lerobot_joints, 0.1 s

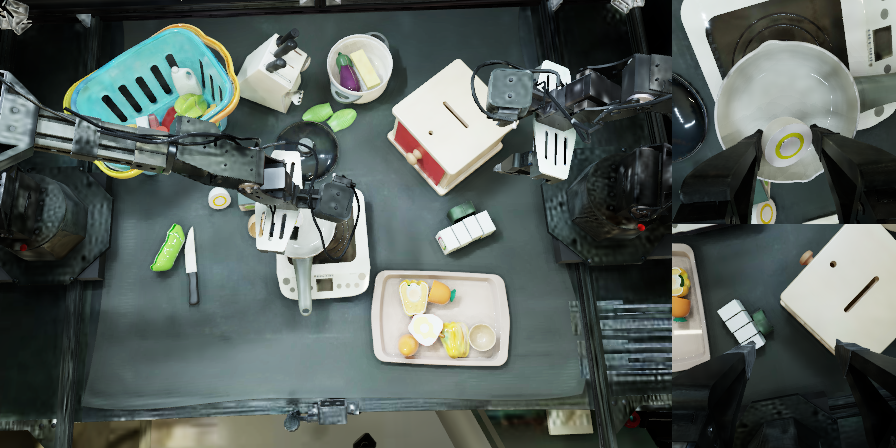R joints -13 -45 46 1 63 -3, 42 -250 213, 8 42 -90, 99 -17 1, 61. L joints -2 12 18 -2 49 8, -18 57 74, -3 -18 -98, -99 16 0, 35. Camera -257 -11 935, 26 0 -97, -3 -100 0
{"right_j1.pos": -13.3, "right_j2.pos": -44.7, "right_j3.pos": 45.7, "right_j4.pos": 1.4, "right_j5.pos": 62.6, "right_j6.pos": -2.9, "right_grip.pos": 100, "left_j1.pos": -1.9, "left_j2.pos": 11.8, "left_j3.pos": 18.3, "left_j4.pos": -1.8, "left_j5.pos": 49.1, "left_j6.pos": 8.1, "left_grip.pos": 57}

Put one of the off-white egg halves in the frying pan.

{"right_j1.pos": -13.3, "right_j2.pos": -44.7, "right_j3.pos": 45.7, "right_j4.pos": 1.4, "right_j5.pos": 62.6, "right_j6.pos": -2.9, "right_grip.pos": 100, "left_j1.pos": -1.9, "left_j2.pos": 12.7, "left_j3.pos": 19.8, "left_j4.pos": -1.9, "left_j5.pos": 47.9, "left_j6.pos": 8.2, "left_grip.pos": 78}
